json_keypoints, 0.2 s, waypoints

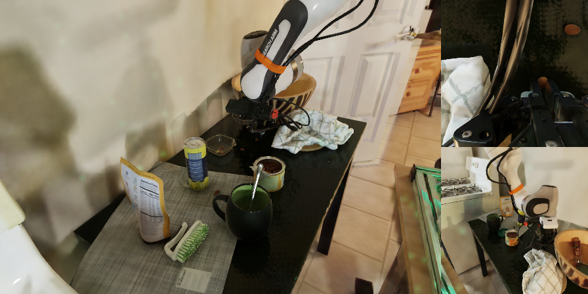R 555 -232 32, 0 -13 -99, 100 -6 1, 13. Camera 302 575 540, 37 -75 -55, -91 -41 -5
{"arm": {"points": [554.8, -215.9, 150.7, 538.3, -230.9, 31.6, 571.6, -233.0, 31.9]}}

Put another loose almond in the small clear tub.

{"arm": {"points": [584.6, -190.0, 181.1, 573.0, -205.1, 62.2, 592.9, -206.3, 62.1]}}
